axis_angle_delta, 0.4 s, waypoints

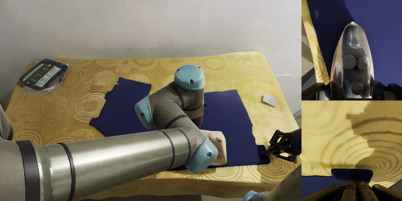R 370 -355 18, -6 71 -71, -100 -8 1, 2. L 393 -74 96, 0 -9 -100, 99 -15 1, 44. Camera 15 10 775, 63 8 -77, 4 -100 -7

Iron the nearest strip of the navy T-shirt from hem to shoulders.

right position: 0.0 -0.1 0.0; rotation: -0.35 -0.77 0.54 0.3; gripper: 0.1
left position: -0.1 3.5 -0.5; rotation: 0.92 0.39 0.04 0.8; gripper: 0.4
